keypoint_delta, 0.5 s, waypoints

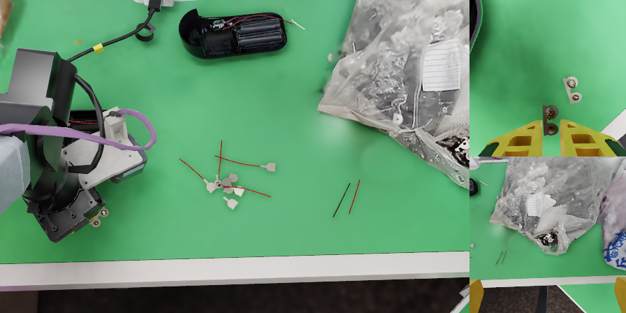R 272 548 266, -1 89 46, 100 0 0, 93. L -196 821 227, 4 100 2, 58 0 -81, 8. Camera 856, -1 94 33, 100 1 0

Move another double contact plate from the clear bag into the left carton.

R500500500 L502519501508498514520498501
